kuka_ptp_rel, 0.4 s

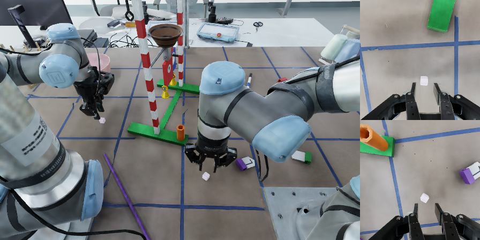R joints 130 -102 143 -131 -91 47, 155 -74 70, 0 0 -100, -12 -99 0, 37. L joints -77 -90 -136 -43 90 107, 395 325 51, 0 0 -100, -100 6 0, 38. Camera -133 -7 579, 68 2 -73, 2 -100 -2

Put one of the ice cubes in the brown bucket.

R: PTP_REL {A1 -0.02, A2 3.17, A3 1.40, A4 -4.52, A5 0.05, A6 20.58}
R: GRIP(37.2)
L: PTP_REL {A1 -0.01, A2 -2.25, A3 -0.69, A4 2.89, A5 -0.05, A6 0.35}
L: GRIP(34.3)
